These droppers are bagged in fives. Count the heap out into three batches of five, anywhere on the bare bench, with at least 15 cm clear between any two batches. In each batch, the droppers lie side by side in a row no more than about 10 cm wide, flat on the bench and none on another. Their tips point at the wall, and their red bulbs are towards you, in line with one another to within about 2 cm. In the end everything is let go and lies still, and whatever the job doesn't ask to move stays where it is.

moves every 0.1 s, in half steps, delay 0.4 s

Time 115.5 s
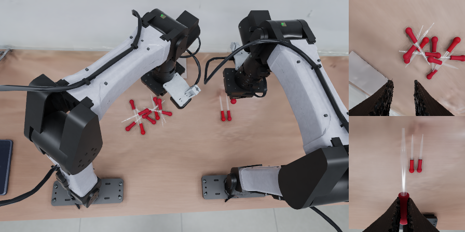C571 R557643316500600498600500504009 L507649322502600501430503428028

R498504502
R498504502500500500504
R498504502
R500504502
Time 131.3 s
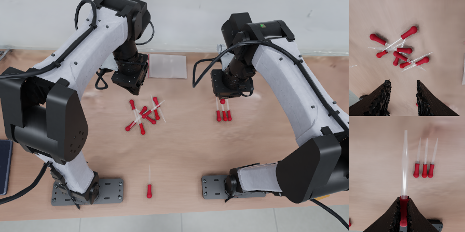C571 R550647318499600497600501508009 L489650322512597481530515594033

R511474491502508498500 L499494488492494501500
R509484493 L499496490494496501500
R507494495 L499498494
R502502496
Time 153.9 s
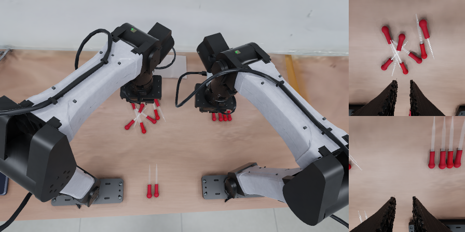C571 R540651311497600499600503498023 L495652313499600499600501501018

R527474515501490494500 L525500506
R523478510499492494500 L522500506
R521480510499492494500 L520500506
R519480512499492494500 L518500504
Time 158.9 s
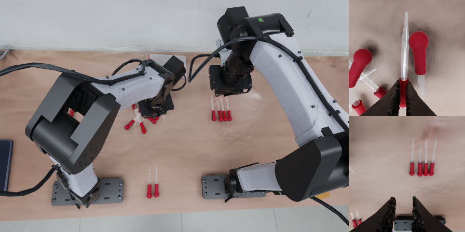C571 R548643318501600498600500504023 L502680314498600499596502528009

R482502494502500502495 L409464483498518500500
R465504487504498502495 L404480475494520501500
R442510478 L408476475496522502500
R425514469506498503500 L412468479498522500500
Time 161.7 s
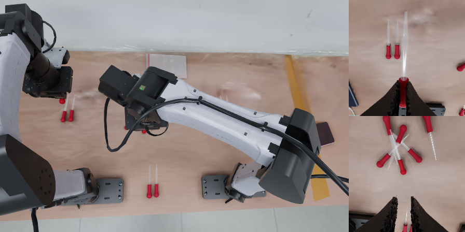C571 R495652298495599511599504511018 L439645313499600501600501505009

R499500506506500499500 L501480492
R499500506506500499500 L501480492
R499500506506500499500 L501480494
R500500504 L501482494
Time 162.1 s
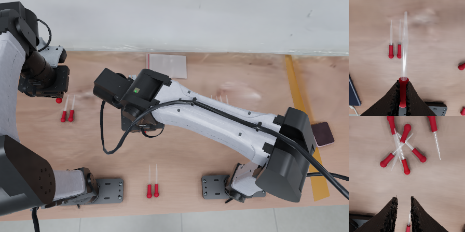C571 R493653297495599511599504510018 L438644313499600501600501505009

L503488494
L502494496
L502496498
L502496500
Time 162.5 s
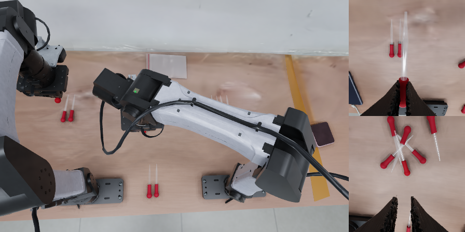C571 R493652298495599513599504511018 L437643313499600501600501503009

L502496502
L502496502
L502496502
L502496502
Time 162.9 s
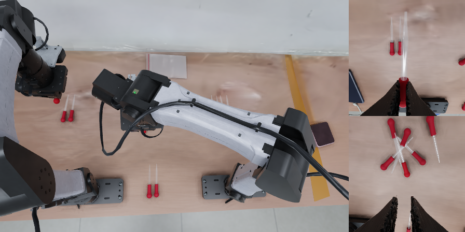C571 R493652298495599514599503510018 L437643312499600500600501502009

hold
hold
hold
hold
R500522502500490498500 L502520500502498498500
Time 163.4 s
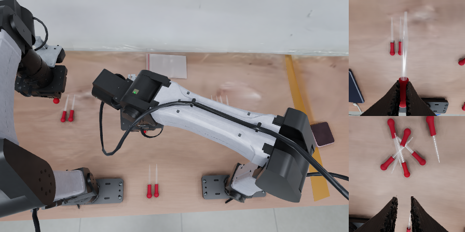C571 R493652298495599514599503510018 L437642312499600501600501502009

R498540504500478496500 L502540498
R499566508501468494500 L502566496504498498500
R497582510501462494500 L502586496506498499500
R494584516501460494500 L499592506508496499500
R488580519502458498500 L496590518512496501500
R488568519502468500500 L494590525512496501500
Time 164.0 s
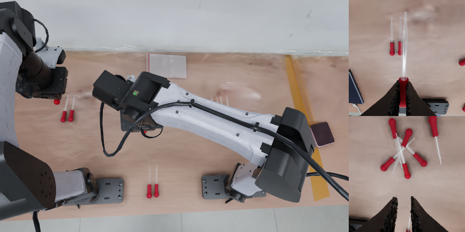C571 R493656298495599514599502516018 L438645310499600500600501502009

R490560517502478502500 L494592525512496501500
R493538511500488502500 L494594524510496501500
R495522508500492502500 L496598522506494499500
R499510506498494502500 L496590518504494498500
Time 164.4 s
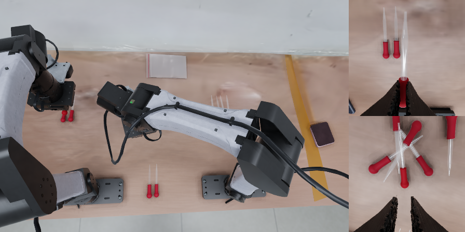C571 R493669299497599514595498532018 L438658309499600501600501503009

R504510504 L496582516502494498500
R508510503 L497558512
R508510501 L497542508
R506516501 L500530504
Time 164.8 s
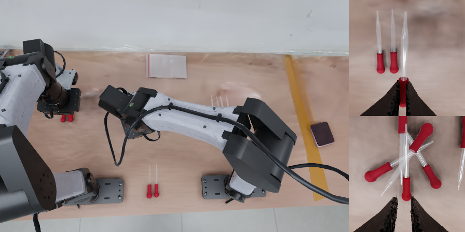C571 R491673300496599515593499536018 L438669310499600503600501503009

R500522498 L500528498
R498526500 L503528494496496498500
R496526500 L503524492
R496522500 L502522496
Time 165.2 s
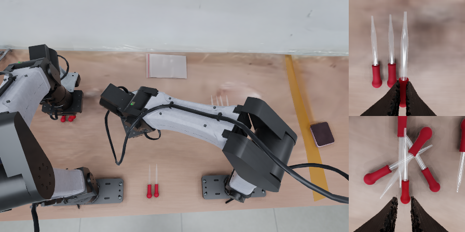C571 R492674301496599515593498537018 L438673312498600505600502503009

R494522501 L500520502
R494522501 L500520504
R496524502 L500520502
R496518500498500502488 L502516502500500498509
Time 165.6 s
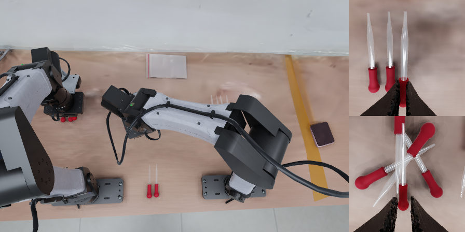C571 R492678301497599514593498538018 L438676311499600503600501505009

R496512500498500502488 L502510500500500498509
R498494498498500502494 L502494502500500500506
R500482496 L502478500
R502460496 L504460504500502500500
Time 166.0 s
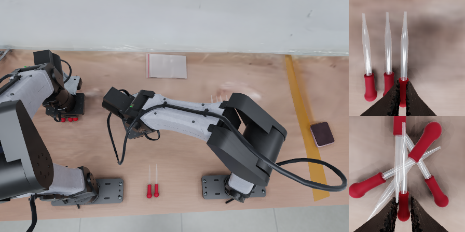C571 R491681302496599514593498538013 L438679312499600504600501505011

R501436494 L507440509502504500500
R508418483504504502500 L523424514502520500500
R513404471512506505500 L537416514502534500500
R527408452518510504500 L560428508498548500500
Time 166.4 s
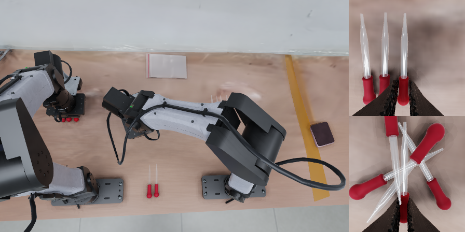C571 R491681302496599514593498538010 L438680312499600503600501506017

R536424437522512502500 L574442503496556500500
R550442435520516498500 L581458498494558501506
R556448441520520496500 L580466500496558502506
R551442453522522498500 L580468504498558502500
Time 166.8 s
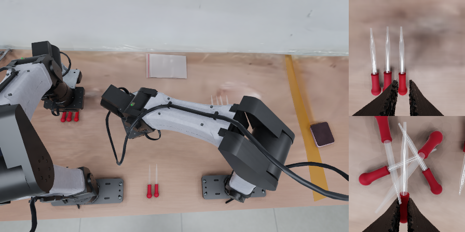C571 R491671299494598517593499538010 L440671316499600506600502497017

R549438454522522500500 L578470507500558502500
R550440459522522500500 L576474507500558502500
R552444461522522500500 L576478507498558502500
R554446463522522498500 L576482505496558504500
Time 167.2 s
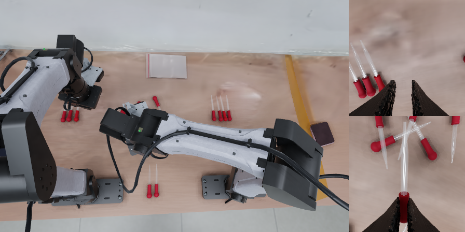C571 R496665288495597525593496535010 L453669317500600504595501470022

R553448467522520498500 L576486505494558503500
R553448471522520500500 L576486505494560503500
R551446475522520502500 L574484505496560504500
R546446476522518502500 L574480503496560504500
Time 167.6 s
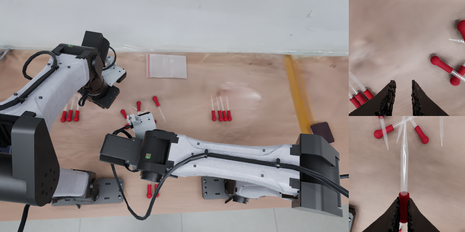C571 R499658280495594533595495531010 L466667319501600505584502446022

R544446478520518504500 L574476501496560504500
R540444480520516504500 L570466501495560506500
R536438481519516508500 L568460501493560505500
R532438485519516508500 L564454498493560505500
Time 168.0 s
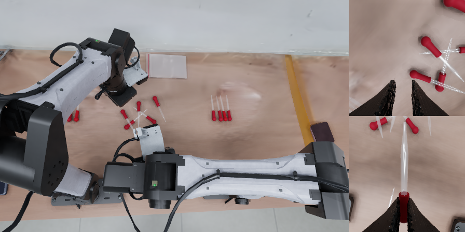C571 R504654273498592539596491526010 L478666321502600505566503425022

R533442489519516508500 L557454493493558505500
R528450499515514507500 L538464486491546507500
R528456503514512505500 L530470483491540507500
R524458506514510505500 L526472482491536507500
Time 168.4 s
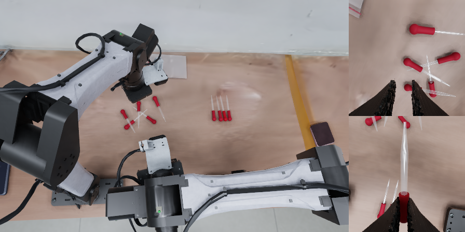C571 R507651267499590545597490523010 L490662325503600506545504411022

R520458504512506505500 L528472485491536507500
R518460504512506505500 L528474485493534505500
R517462508510506505500 L520478484493528505500
R517464508510504505500 L514482483491524505500
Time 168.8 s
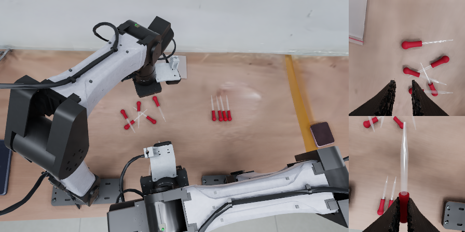C571 R509648265500588548598490518010 L496658326503600505528504404022

R515466507510504503500 L513482485491522505500
R515464507510502503500 L517482486493522505500
R515464507510502505500 L520480484493522505500
R515466509510502503500 L518480482493522505500
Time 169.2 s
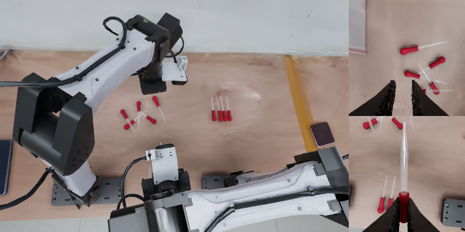C571 R510647264500587549598490517010 L500655326503600504518504402022

R515468509510502503500 L512484483493564505500
R515468511510502503500 L506488482495606506500
R513468511510502505500 L504492482495642508500
R513468511510502505500 L504492482495660508500
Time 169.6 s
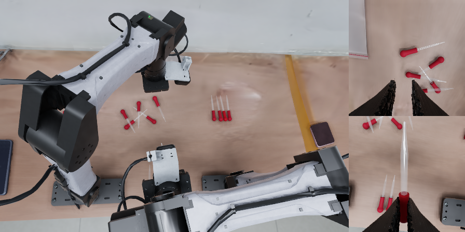C571 R510647263500587549598490517010 L502654327503600504512504401022

R511472509508502505500 L504492482495624506500
R509480507 L504492482495582506500
R508490505 L504492482493548505500
R504498502 L504492482493528505500
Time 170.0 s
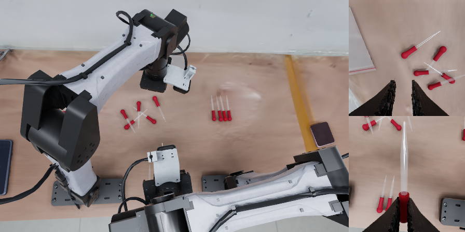C571 R511645264500586551598491516010 L503653327503600504463504407022

L504492482493520505500
L504492482494516503500
L502492484496510504500
L499496488496506504500
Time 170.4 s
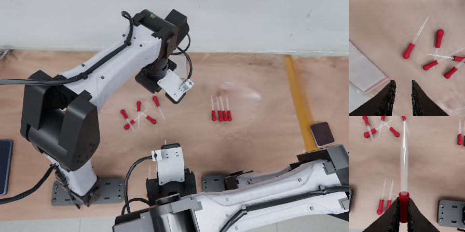C571 R512643265499585553598491515010 L503653327503600503438504422022

L499496494
hold
hold
hold
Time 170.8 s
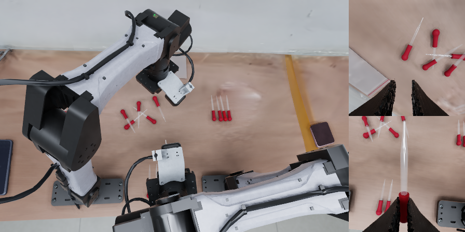C571 R512643265499585553598491515010 L503652325502600501432502426022

hold
hold
L500518500500506500500
L500534500502514498500
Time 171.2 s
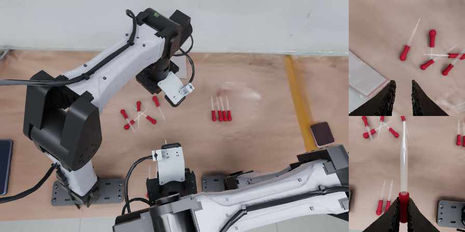C571 R512643265499585553598491515010 L503652324501600500432501427022

L502554500502520498500
L504568502504526498500
L509568509507528495500
L513570513509528495500
L513574515509530495500
L512576517509530495500
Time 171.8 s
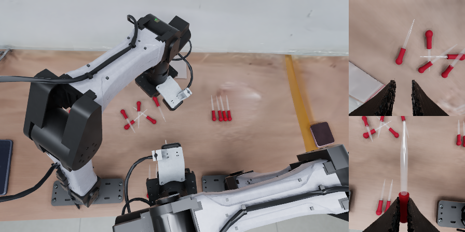C571 R512643265499585553598491515010 L502658323499600498427498432022

R499518494488502501500 L511572515507522495500
R497534490478506502500 L509568513506514497500
R496556480470508501500 L509546513506508497500
R499572472464508499500 L507528511506504497500
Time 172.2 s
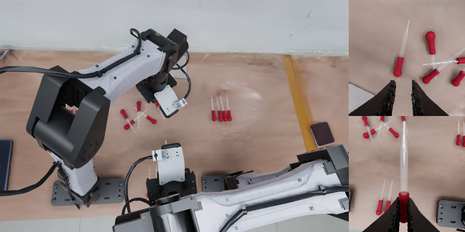C571 R512643265499585553598491515009 L502668322500600498418498442022

R494580459462506500500 L507514511506502497500
R491580451460506500500 L503510506506502497500
R487580449458508502500 L502510504
R487582449458508500500 L500510502
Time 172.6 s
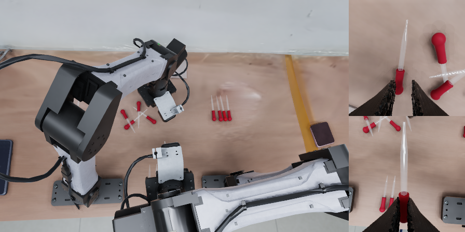C571 R511648263499589545599495513009 L503675323500600498416499446022

R488584457458510498500 L502514504
R490586461458510498500 L503518506
R493588469456510496500 L503524506
R495586473456508496500 L500530504
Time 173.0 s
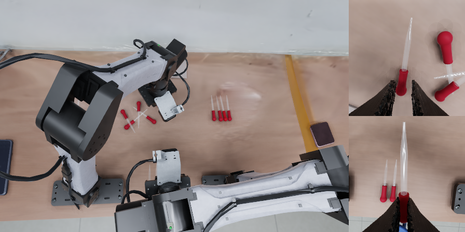C571 R510657257498596529599499510009 L503676323501600499415500447022

R496578478466504497500 L498526502500500502483
R496570480476500498500 L500518502500500502483
R498550482484496496500 L500496502500500502493
R497536488488498497500 L500484502
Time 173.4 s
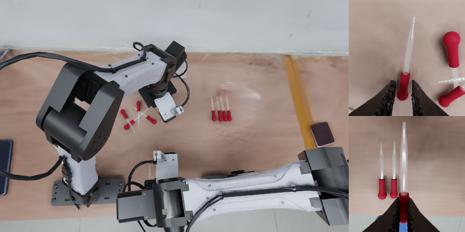C571 R510668255500599512600500503009 L504679324502600500415502447022

R501524490490498497500 L494462501
R507522493492500495500 L490440501500498502500
R513522495493500493500 L474428498500482500500
R513522495493500491500 L460420494502466500500
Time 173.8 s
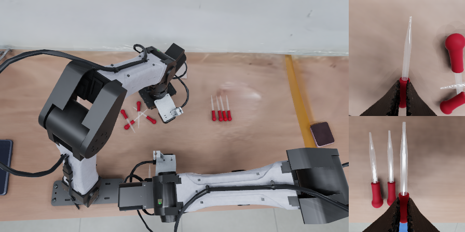C571 R508674253499600505600501503009 L504680324502600500415501447009

R511524495495500491500 L445426491502452500500
R504524496 L435438490502442500500
R502522498 L427458485498436502500
R500522498 L424474477496434502500
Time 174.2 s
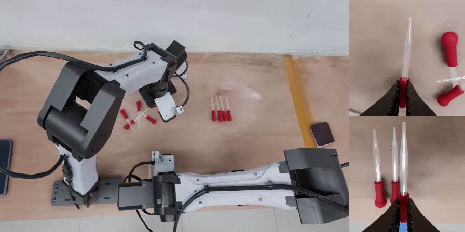C571 R508676253499600504600501503009 L503675323501600499416501445009

R498516500498500502509 L426480477496436502500
R498512500500500502509 L428480479498436502500
R498492502500500500507 L431478481500436500500
R500478502 L431478481502436500500
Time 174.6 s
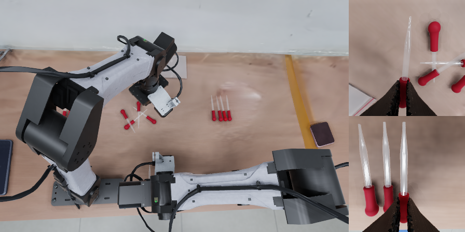C571 R509679252502600502600498504009 L495670323502600501433502426009

R499456510500496500500 L433476484502436500500
R496436516500490500500 L437472486502438500500
R491426527500474500500 L439468488502438500500
R493426533500458500500 L439466482502440500500
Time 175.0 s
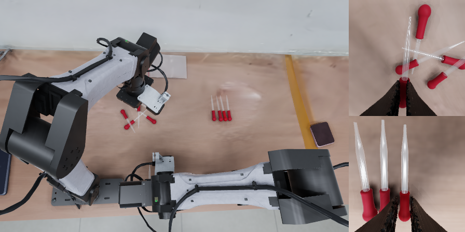C571 R509680252501600502600499504018 L485670321501600499456500410009

R496440544500448496500 L442462480500440500500
R499452550500442496500 L444460477500442500500
R495464554498438496511 L446458477498442500500
R491474553498434496511 L448458477498444500500
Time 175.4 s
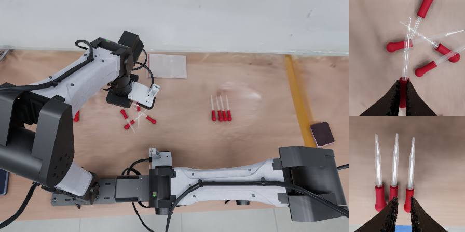C571 R506673256500600502599500511018 L477668320501600501482501402009

R487482553498432496506 L450456475498444500500
R485488553498432496500 L452456477498446500500
R485490553498432496500 L454452479500446500500
R481488552498432498500 L455452484502446500500
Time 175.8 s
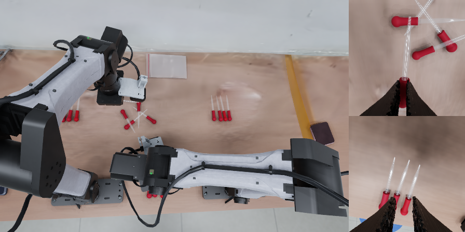C571 R505668265500600502593500536028 L469664319501600502506502400009

R479488552498432498500 L457448488502448500500
R479490554498432498500 L459446492504450500500
R479490554498432498500 L459446492504450500500
R481490554498434498500 L459448488504452500500
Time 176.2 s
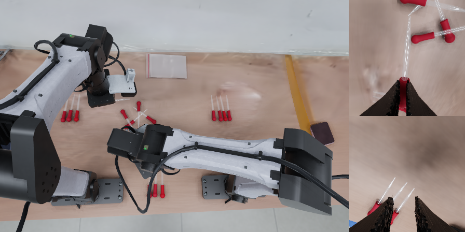C571 R502668274501600501579499561028 L463662316500600499529499404009

R481490554498434498500 L461448488504452500500
R481490554498434498500 L461448488506454501500
R481488554498434498500 L463450488506454501500
R481486552498434498500 L463450488506454501500
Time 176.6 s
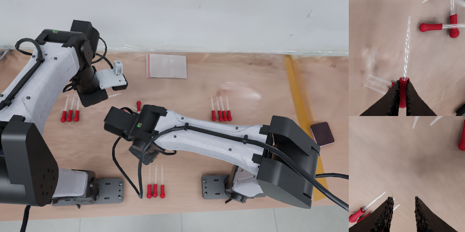C571 R499669284501600501557498582028 L457658316500600499548499412009

R481482552498434498500 L463450488504456500500
R481478550498434498500 L465452489504458500500
R483472549496436498500 L465452489506458501500
R485466547496436496500 L467454487506458501500
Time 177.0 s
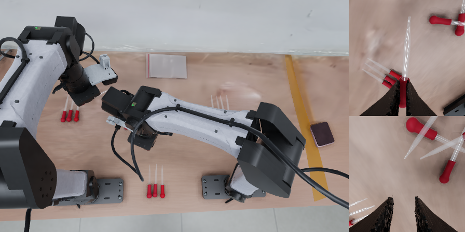C571 R496668294501600501531498595028 L452654315500600499564499423009

R488462543496436496500 L467452487506460501500
R490462539496436496500 L469452489506460501500
R492462537495436493500 L469452489506460501500
R494464538495438493500 L471454487504462500500
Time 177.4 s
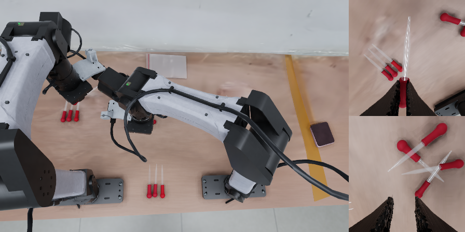C571 R492665303500600502502498600028 L447651314500600499576499435009

R500476522495452493500 L479460488504470500500
R504480516493458493500 L481462488504474500500
R503480512493462493500 L483466488504476500500
R498478516494464495500 L481466488506476501500
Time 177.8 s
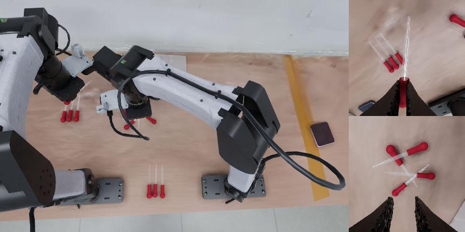C571 R489659312499600503473497596028 L443648314500600499585500447009

R499482512494470495500 L483466490506478501500
R501484506494476495500 L487468491506482501500
R501488506494480495500 L489466493506484501500
R503488506494482495500 L489468493506486501500
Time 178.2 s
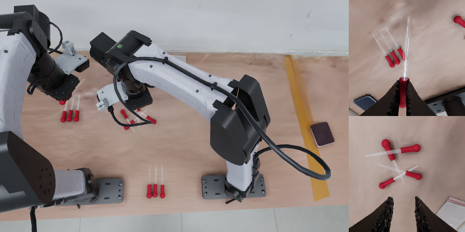C571 R488656316499600502455498589028 L441647313500600499589500454009

R501488508494484495500 L489468493506486501500
R501488508494484495500 L489470493506486501500
R502490502494442495500 L491470493506440501500
R506494497494400495500 L493472493506396501500
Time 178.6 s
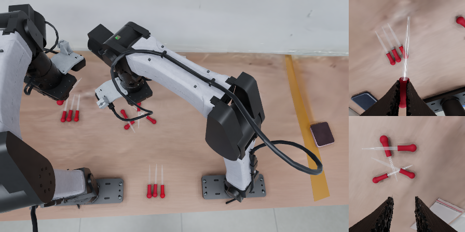C571 R487655318500600502446498584028 L440646313500600499591500458009

R507496493494412495500 L493472493506406501500
R505498492494442495500 L494472495506432501500
R505498494494470495500 L494472495506460501500
R503498494494486497500 L494472495506474501500
